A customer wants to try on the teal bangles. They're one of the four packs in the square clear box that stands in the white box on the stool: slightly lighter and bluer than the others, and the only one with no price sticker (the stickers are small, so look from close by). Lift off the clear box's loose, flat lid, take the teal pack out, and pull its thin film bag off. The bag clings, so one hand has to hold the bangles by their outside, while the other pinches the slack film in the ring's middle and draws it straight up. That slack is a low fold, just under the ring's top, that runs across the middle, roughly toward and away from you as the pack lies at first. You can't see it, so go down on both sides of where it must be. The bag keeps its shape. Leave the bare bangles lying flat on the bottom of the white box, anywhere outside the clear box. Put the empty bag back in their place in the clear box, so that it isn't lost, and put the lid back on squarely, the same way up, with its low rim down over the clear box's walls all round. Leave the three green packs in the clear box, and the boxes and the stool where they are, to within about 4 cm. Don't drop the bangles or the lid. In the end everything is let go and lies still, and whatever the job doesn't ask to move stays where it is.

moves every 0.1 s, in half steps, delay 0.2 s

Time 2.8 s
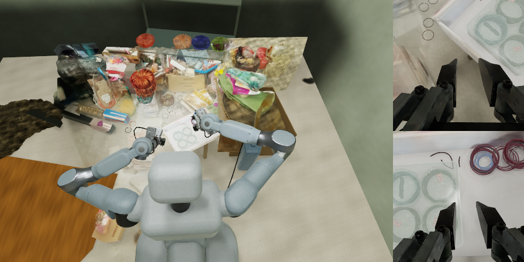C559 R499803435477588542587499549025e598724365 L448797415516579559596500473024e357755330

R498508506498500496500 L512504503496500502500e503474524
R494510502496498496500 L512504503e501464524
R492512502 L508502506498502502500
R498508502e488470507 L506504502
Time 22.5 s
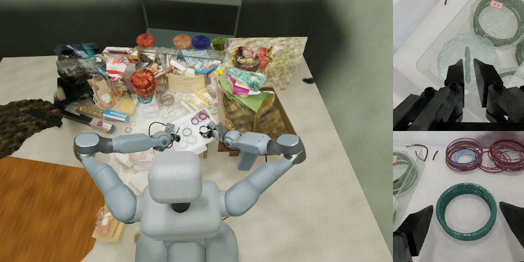C559 R511823446448562558574499568079e606720356 L468820432520582554593501464014e374725361

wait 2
R500476498 L500460500
R500450500498500498500 L500418500
R498434500490506492500 L503398486
R494432498481510485500 L502406464e473478471
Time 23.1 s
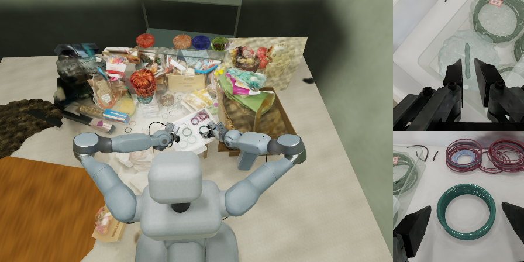C559 R511821445448564557574499567082e607718355 L468817430520583552593501464015e373724360

R484436491481506487460e492468502 L501440440502502498540e471494471
R482442489485506487460e490474506 L501462432502502498540
R489458487486506489460 L499478434500502500540
R481466479488504489471 L501478436502502498540
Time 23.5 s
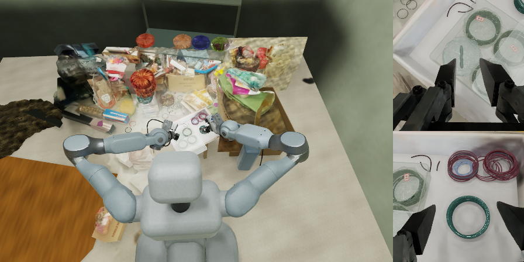C559 R511810443459576551578501562062e606711355 L467802423520582554593501464036e369719355

R483476471485508487483 L499478434502500498540
R479478467486504489493 L499482434500500500530
R481482471488504489500e463446520 L501480440500502500515e485510483
R485492471486506489500e455440520 L498482446500502498505e485514481
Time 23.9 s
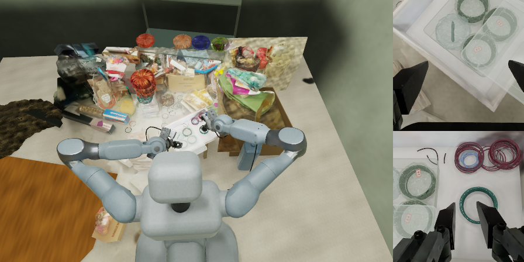C559 R509805438468584543582501558026e602705358 L466798409520582554593501464091e365718350

R491496476490504490500 L500488450
R497498482492504492500 L500490460
R497500486494502496500e470462507 L501492474
R493498488494502496500e464454508 L500494490
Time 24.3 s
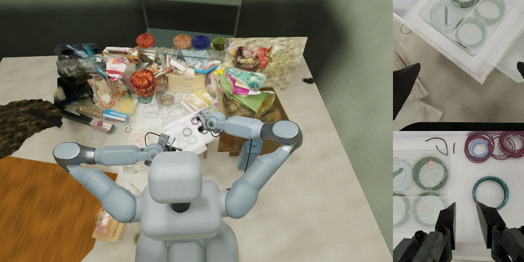C559 R506804432475590536584501554025e595697361 L465796399520582553593501463100e362719347

R499498488492504492500 L500496500
R499498488494504492500 L500496502
R498498490494502494500 L500496502
R496500490494502496500e464460502 L500496502
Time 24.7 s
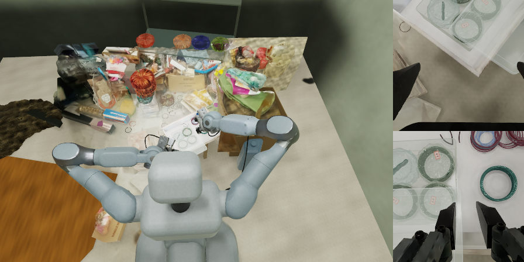C559 R504804428480593532585501552025e588690363 L466795396521582553593500463100e362719347

R496498492496504496500e458454502 L500496502
R502496494496504494500
R502498496
Le504490504
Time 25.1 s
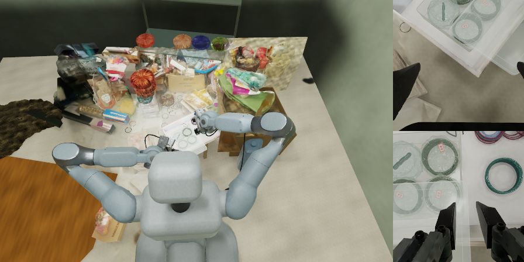C559 R503804425483595528586500551025e582684364 L466795397521582554593500463100e362719347

Re490488498 Le504490504
Re490488498
R504498504
R502500502
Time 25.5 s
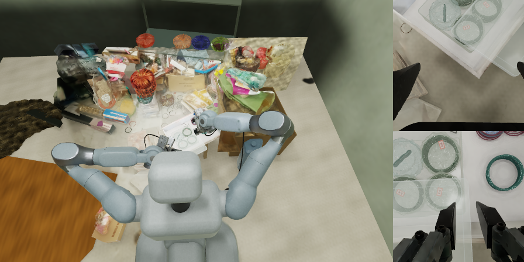C559 R503804425484595527586500551025e581682364 L465794397521582554593500464100e362718346

hold
hold
hold
hold
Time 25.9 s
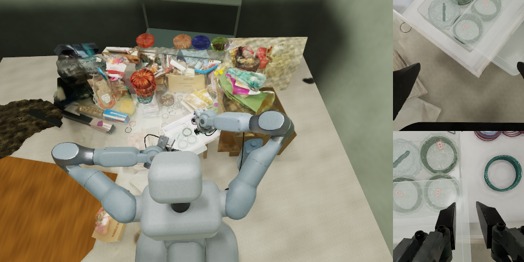C559 R503804425485595527586500550025e580682364 L466795397521582554593500463100e362718347

hold
R496530502
R494560506
R498566500
R502544494
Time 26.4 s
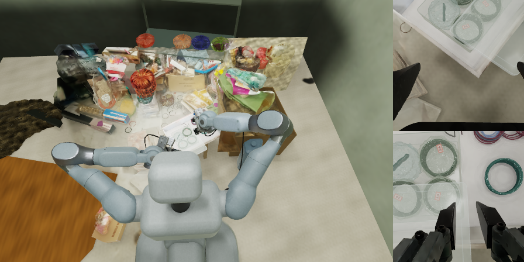C559 R502807426484595528586499550025e579683366 L466795397521582554593500463100e362718347

R502526494e484498509
R504522490e482494505
R509522488
R509520486496498496475
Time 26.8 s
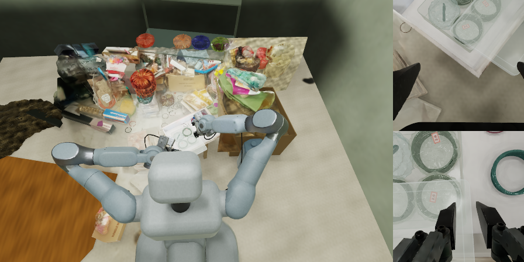C559 R502814426484595528587500550025e577686369 L466795397521582554593500463100e362718347

R509518486496498496475
R511516488496500496485
R511516486496500498488
R511516486496500498488
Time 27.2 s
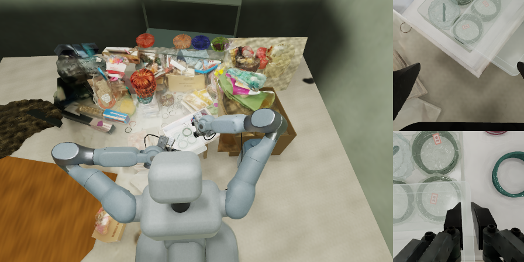C559 R502815426484594529586499551013e575685369 L466795397521582554593500463100e362718347

R511516486496500498488
R504496494
R500478500
R485474527
R465474557
R463486562504500506490
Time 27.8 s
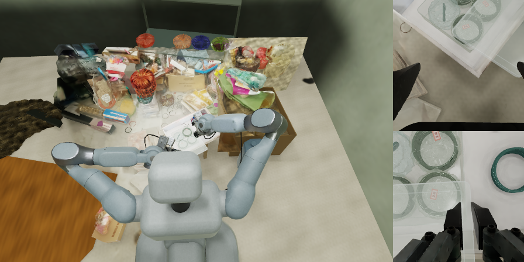C559 R502813426485595526586500550013e574684369 L466795397521582554593500463100e362718347

R470498551506500508490
R478504539504502506490e479508513
R481502523e478498509
R491508522502500504490
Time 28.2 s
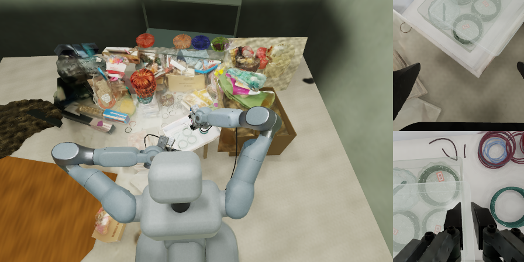C559 R495810437482594529586501550013e570685372 L466795397521582554593500463100e362718347

R493512520504500504490
R493514516
R493512512500500502490
R492510510502500504490e486498505
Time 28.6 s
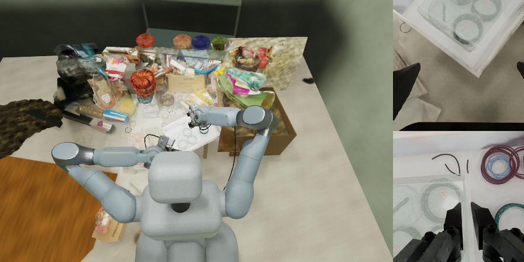C559 R493811442479593531586503550013e567686374 L466795397521582554593500463100e362718347

R492508510e486496503
R498508510500500502490
R495506512
R498506506
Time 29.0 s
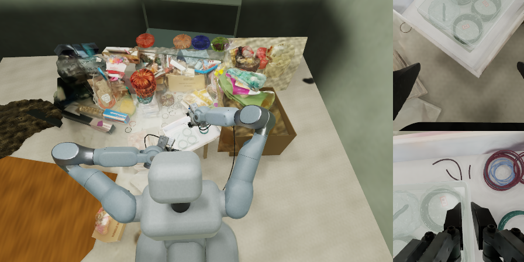C559 R491813444477592532586504550013e565687375 L466795397521582554593500463100e362718347

R498504500
hold
hold
hold
